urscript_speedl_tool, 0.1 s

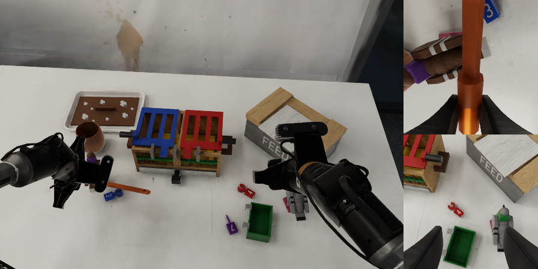R 169 565 380, -5 76 65, 100 0 8, 55. L -307 719 458, -18 91 39, -21 35 -91, 19. Camera 821, 0 77 64, 100 0 0

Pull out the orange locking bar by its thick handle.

speedl(in_tool([0.000, 0.000, 0.000, 0.00, 0.00, 0.00]), a=5) # right
rq_move(113) # right
speedl(in_tool([0.049, 0.070, 0.013, -0.33, 0.07, 0.16]), a=5) # left
rq_move(255) # left
